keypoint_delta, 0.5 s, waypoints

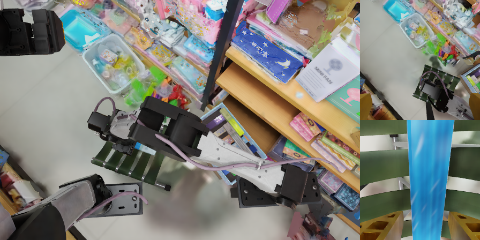R -182 927 190, -5 100 2, 35 0 94, 41. L -266 378 262, -4 85 52, 100 1 6, 94. Camera 704, 0 96 28, 100 0 0

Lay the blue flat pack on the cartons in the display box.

R500500500505500514495500486 L500501500505500500496500500
